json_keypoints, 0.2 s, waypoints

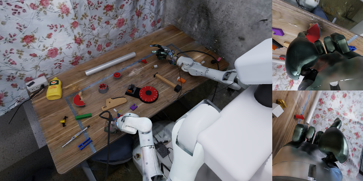R 677 -208 153, 58 76 27, -81 51 31, 95, tips 31 -106 245, 32 -223 245, 37 -138 147, 59 -137 142, 72 -143 123. L 365 308 46, 2 -41 -91, 54 77 -33, 34, tips -34 150 231, -33 197 230, -9 153 138, 12 156 132, 27 165 118. Camera -57 482 1002, 47 -35 -81, -59 -80 0
{"right": {"points": [606.7, -299.9, 120.6, 723.2, -237.4, 135.6, 630.6, -179.2, 171.3], "thumb": [30.8, -106.1, 245.2], "index": [31.8, -222.6, 244.8], "middle": [36.8, -137.6, 146.5], "ring": [59.1, -137.0, 141.9], "little": [72.5, -143.1, 123.0]}, "left": {"points": [363.2, 356.7, 155.3, 380.1, 328.9, 36.6, 350.9, 286.9, 54.8], "thumb": [-33.5, 149.6, 231.3], "index": [-32.8, 196.6, 230.2], "middle": [-9.2, 153.0, 137.5], "ring": [12.3, 155.6, 131.6], "little": [26.6, 165.2, 118.3]}}

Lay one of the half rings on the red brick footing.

{"left": {"points": [365.8, 354.4, 182.2, 374.3, 312.3, 69.7, 363.5, 296.9, 76.4], "thumb": [-33.5, 149.5, 231.4], "index": [-32.8, 196.4, 230.2]}}
